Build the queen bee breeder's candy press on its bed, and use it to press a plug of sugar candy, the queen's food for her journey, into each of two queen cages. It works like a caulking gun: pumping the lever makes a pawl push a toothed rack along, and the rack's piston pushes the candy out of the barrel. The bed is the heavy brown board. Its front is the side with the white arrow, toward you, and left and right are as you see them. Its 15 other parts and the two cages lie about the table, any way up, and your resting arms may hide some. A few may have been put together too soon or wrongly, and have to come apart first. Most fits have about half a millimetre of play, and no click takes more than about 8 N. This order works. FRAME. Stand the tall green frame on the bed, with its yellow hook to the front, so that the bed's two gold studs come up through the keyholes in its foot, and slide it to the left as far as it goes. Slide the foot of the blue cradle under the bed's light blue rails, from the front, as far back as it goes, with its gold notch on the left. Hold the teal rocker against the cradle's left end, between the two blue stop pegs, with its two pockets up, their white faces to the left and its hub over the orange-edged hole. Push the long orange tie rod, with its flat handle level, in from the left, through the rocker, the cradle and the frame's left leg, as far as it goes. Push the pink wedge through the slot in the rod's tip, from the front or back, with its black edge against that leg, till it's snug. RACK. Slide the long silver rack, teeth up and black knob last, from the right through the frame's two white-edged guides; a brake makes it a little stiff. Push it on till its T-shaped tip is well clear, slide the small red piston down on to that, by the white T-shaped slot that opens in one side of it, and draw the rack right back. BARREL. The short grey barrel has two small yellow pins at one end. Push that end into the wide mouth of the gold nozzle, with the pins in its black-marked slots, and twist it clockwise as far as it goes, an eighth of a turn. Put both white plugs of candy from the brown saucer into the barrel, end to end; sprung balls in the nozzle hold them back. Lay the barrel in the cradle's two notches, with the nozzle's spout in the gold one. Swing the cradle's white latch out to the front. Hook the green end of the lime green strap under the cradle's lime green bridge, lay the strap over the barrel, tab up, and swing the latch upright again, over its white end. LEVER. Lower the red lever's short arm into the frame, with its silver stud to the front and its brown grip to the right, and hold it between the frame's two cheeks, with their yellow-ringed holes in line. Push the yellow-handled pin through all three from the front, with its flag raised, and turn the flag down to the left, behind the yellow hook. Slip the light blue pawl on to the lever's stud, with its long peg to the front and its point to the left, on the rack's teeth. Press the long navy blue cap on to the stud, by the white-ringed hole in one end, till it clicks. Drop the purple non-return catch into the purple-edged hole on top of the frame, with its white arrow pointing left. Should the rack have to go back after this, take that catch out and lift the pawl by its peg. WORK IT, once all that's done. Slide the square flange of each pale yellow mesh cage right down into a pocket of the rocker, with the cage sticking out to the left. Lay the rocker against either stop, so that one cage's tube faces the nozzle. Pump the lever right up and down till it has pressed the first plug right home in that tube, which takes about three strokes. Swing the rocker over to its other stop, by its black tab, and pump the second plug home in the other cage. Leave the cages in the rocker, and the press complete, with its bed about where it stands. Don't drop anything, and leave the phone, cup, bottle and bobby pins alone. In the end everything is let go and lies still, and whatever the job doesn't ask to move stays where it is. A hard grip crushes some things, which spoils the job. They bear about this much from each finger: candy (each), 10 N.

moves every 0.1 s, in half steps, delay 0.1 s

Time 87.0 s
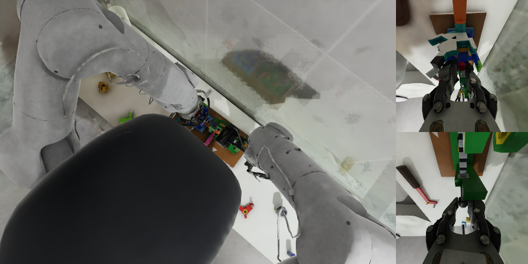C580 R541725269503600503559496580022e548596224 L497722302520598499559488580015e453587298

L505500496
L505500496
L505500496
L505500496
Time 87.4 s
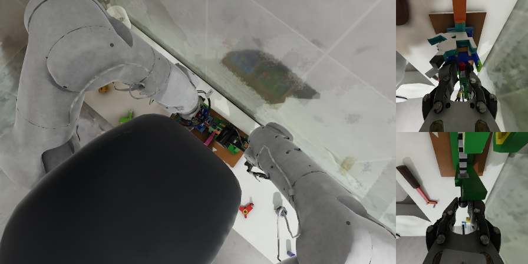C580 R541725269503600503559496580022e548596224 L497723302520598500559488580015e456586293

L505500496
L505500496
L505500496
L505500496
L505500496
L505500496
L505500496
L505500496
L505500496
L505500496
L503500498
L503500500
L505500504
L506500505e515500479
L507500507e518500477
L509500509
L509502509501500504490
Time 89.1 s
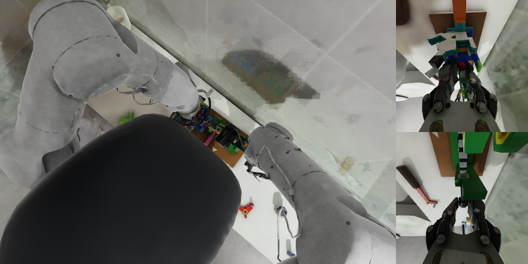C580 R541725269503600503560496580022e548596224 L497723302520598499560489580015e458586291

L507506507499500508490
L504506502493500517490
L502504503491500526490
L503504500489500530490
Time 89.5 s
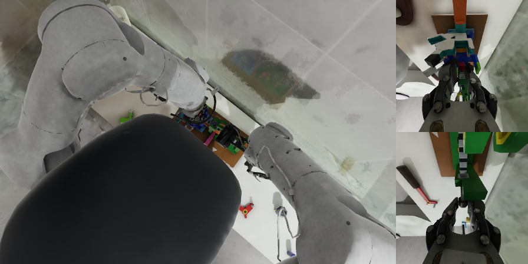C580 R541725269503600503560496580022e548596224 L498723302510599495560498580015e461588291

L503504500489502533490
L502504499492502523490
L500504497495500511490e497516527
Le488506528
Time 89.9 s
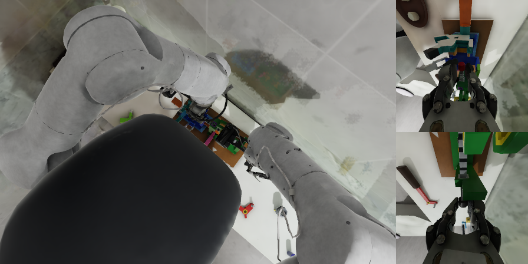C580 R541725269503600503560496580022e548596224 L497724302491599489559514579015e466593291

hold
hold
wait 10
L499500498500500500514
L499500498500500500505
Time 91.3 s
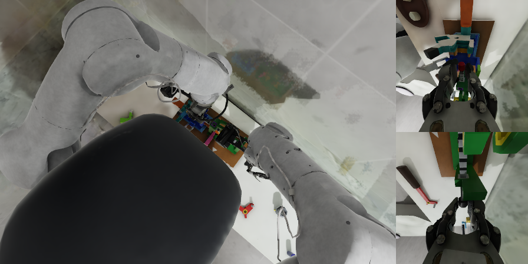C580 R541725269503600503559496580022e548596224 L497724302490599488559516580015e464594294

hold
hold
hold
hold
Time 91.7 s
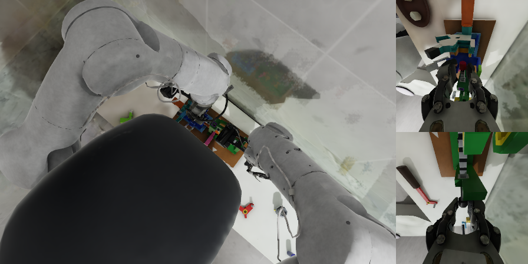C580 R541725270503600503559496580022e548596224 L497724301490599488559516579020e464593294

hold
L504482505
L505464506
L506456508
L506456508e472478505
R515500489500500497490 L504474505e477488512
